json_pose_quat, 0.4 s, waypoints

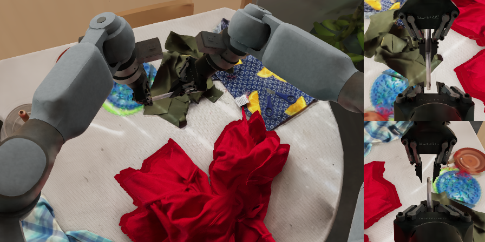R 592 -131 119, 8 61 -79, 99 -13 0, 11. L 596 -75 122, -3 -21 -98, -99 14 0, 27. Camera 85 26 1236, 36 -13 -93, -34 -94 0
{"right": {"position": [0.592, -0.131, 0.119], "rotation": [0.215, -0.712, -0.623, -0.243], "gripper": 0.011}, "left": {"position": [0.596, -0.075, 0.122], "rotation": [0.082, 0.652, -0.751, 0.070], "gripper": 0.027}}

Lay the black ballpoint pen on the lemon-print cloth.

{"right": {"position": [0.618, -0.269, 0.114], "rotation": [0.155, -0.827, -0.437, -0.318], "gripper": 0.000}, "left": {"position": [0.593, -0.040, 0.164], "rotation": [0.081, 0.652, -0.750, 0.072], "gripper": 0.028}}
